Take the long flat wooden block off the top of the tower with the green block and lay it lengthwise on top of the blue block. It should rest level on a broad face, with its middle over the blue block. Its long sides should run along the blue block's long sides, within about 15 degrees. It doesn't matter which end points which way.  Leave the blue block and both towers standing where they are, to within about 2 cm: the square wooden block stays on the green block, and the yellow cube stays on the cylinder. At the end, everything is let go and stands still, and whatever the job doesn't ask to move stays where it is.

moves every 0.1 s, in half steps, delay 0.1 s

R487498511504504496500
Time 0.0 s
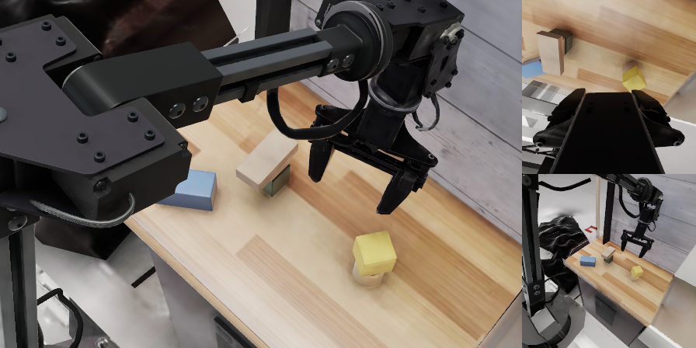C559 R515632325480596480411490544051

R475492520507510491500
R459490535511512487500
R447490546515514483500
R434498555515514483500
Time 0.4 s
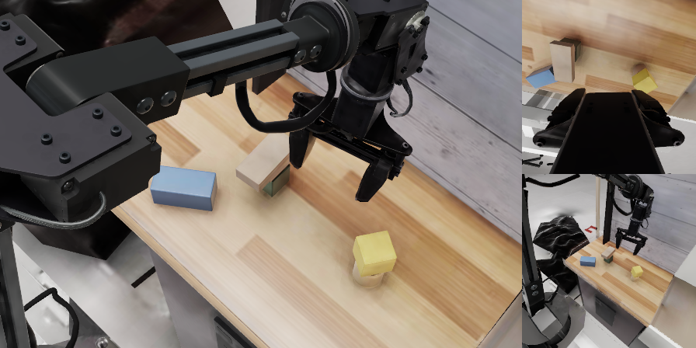C559 R510632329486598485413496550051

R427504562515514483500
R441520547515512485500
R460532531513508487500
R485530509507508491500
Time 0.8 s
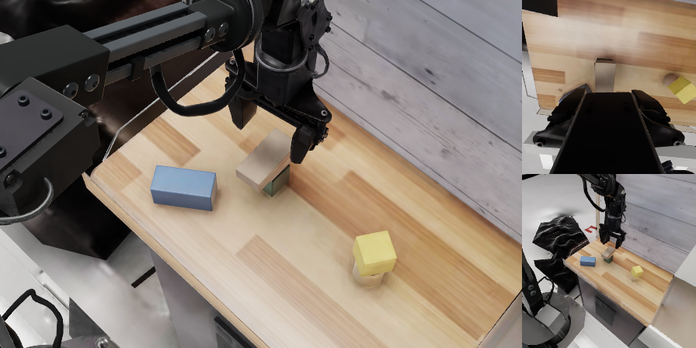C559 R498635340498600497419500559051

R502524496504506496500
R508514493
R506504496
R506500498
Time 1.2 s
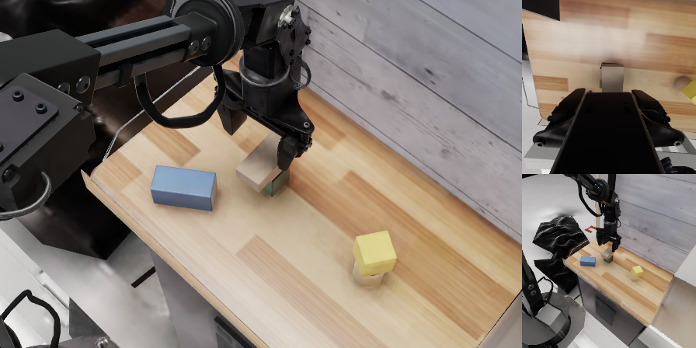C559 R497639341501600500421501561051

R508500497
R506500498
R506500498
R506500498
R506500498
R506500498
R506500498
R504500498
R504500498
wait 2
R506512498
R508526497
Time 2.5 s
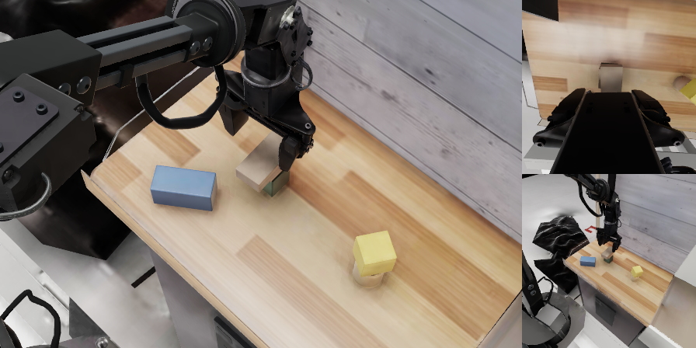C559 R497639341501600501421501561051

R506532496
R504532496
R502524496
R500518496
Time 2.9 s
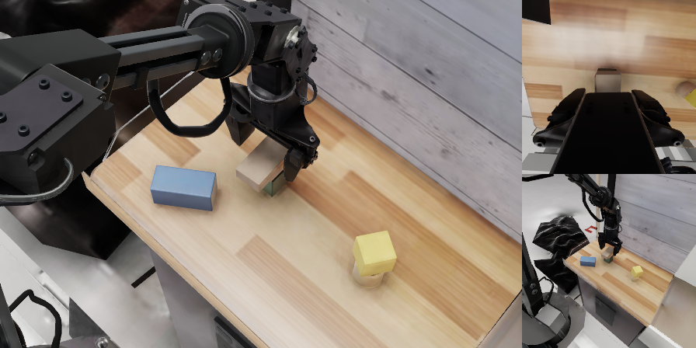C559 R498645340501600501422501562051

R500510498500500500460
R500506496500500500460
R500502496500500500464
R500502498498500500473
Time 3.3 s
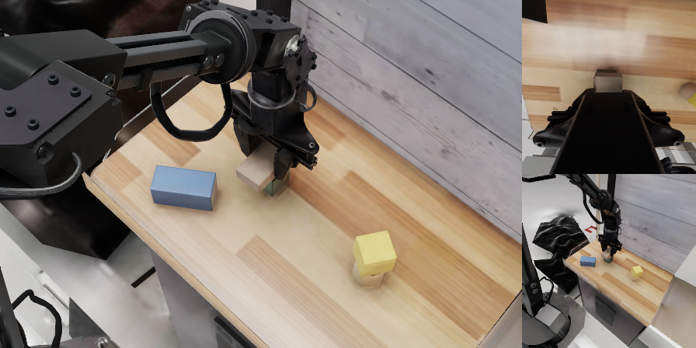C559 R498646340501600501422501562028

R500502498498500500473
R500502498500498500473
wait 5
R500488498
R500476498
R500468498498518500490
R502462500500534500490
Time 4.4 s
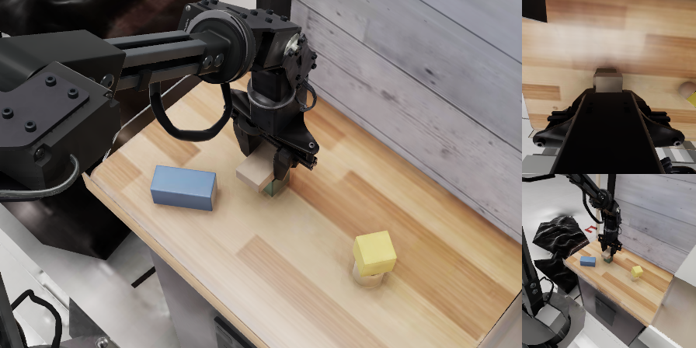C559 R498644339501600499425501566028

R486462501502552500490
R472460502502570498490
R436476499502574498490
R406494497500574500490
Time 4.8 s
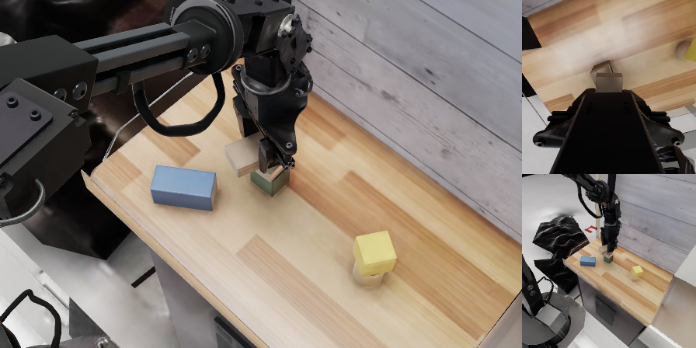C559 R495639339501600500461501592028

R404514497500562500490
R418526502504554498490
R454530498502534500490
R488528499500514500490
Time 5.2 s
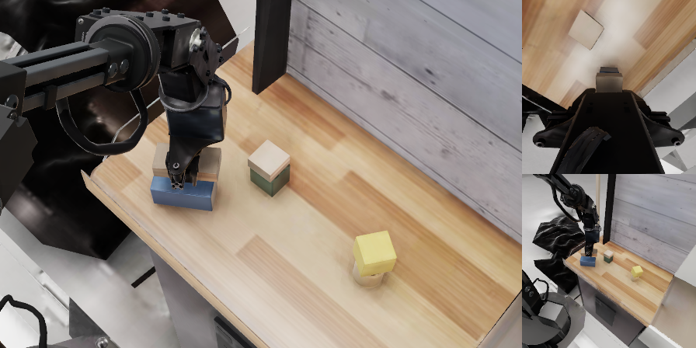C559 R478643337501600499509501600028

R500516502500508500490
R498506500
hold
hold
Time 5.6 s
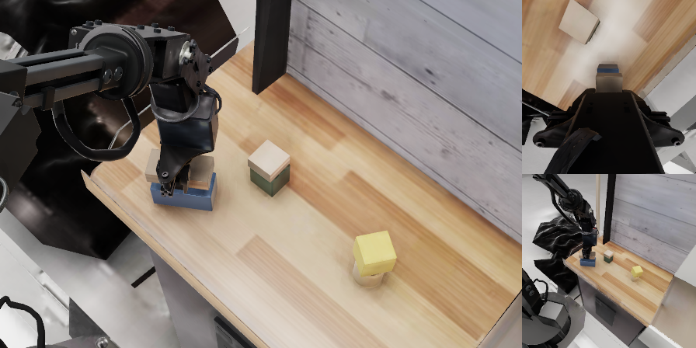C559 R477646337501600499514500599028

hold
R500508502
R500516502
R500518500
R500516498
R498514498
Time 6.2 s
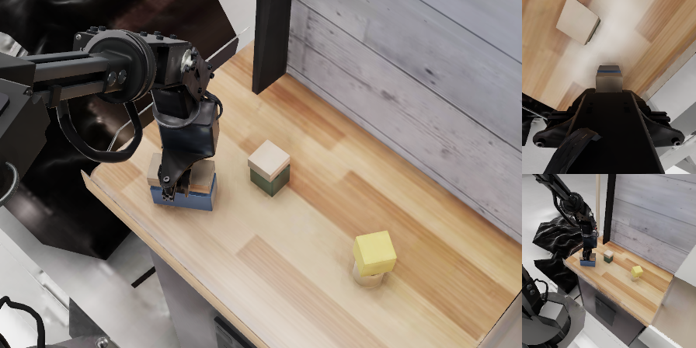C559 R477648338501600500514500599028

R500510500
R500506500
hold
hold
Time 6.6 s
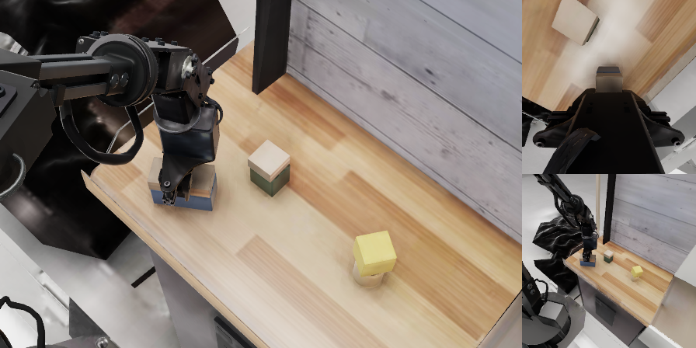C559 R477650338501600500514500599028

hold
R500502500500500500524
R500502500500500500524
R500502500498498500519
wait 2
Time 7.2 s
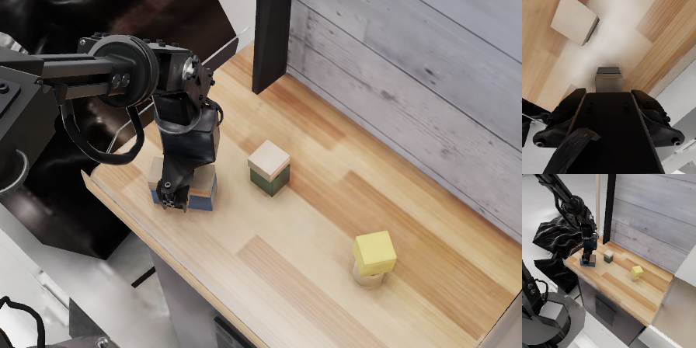C559 R477651338501600499514500599050

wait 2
R500476502
R500458500
R500438502
R501422508
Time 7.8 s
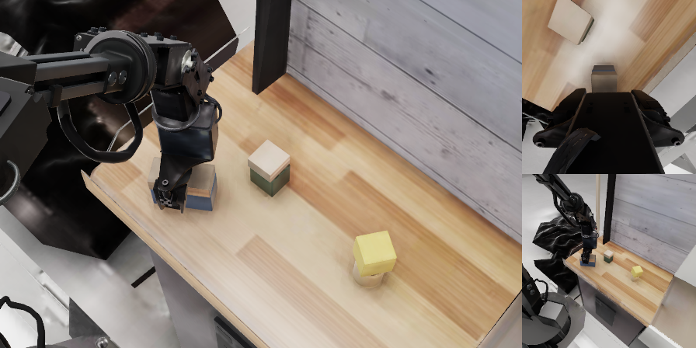C559 R477647336500600496514504599050

R501430508506500500500
R500442506506500500500
R498466504
R498484504
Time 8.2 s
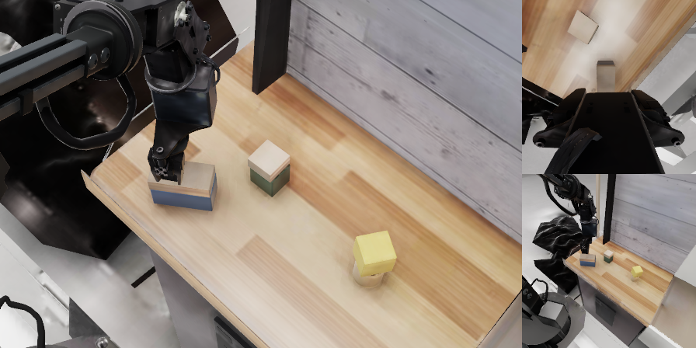C559 R478636337502600498514502599050

R498492502
R498492502
R498494500
R498494502
R498492502
R498494500
R498494502
R498494502
R498494502
R498492502
R498494502
R498494502
R498494502
R498492502
R498492502
R498494502
R498496500
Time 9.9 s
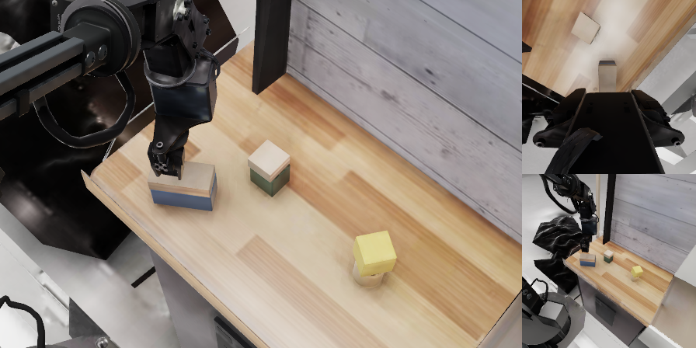C559 R478635337502600498514502599050

R498496500
R498496500
R498496500
R498496500
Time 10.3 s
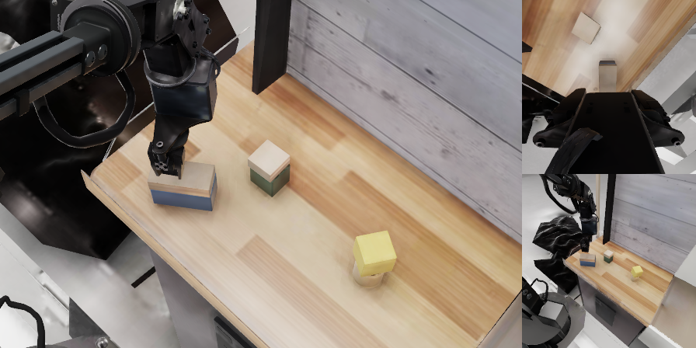C559 R478635337502600498514502599050

done
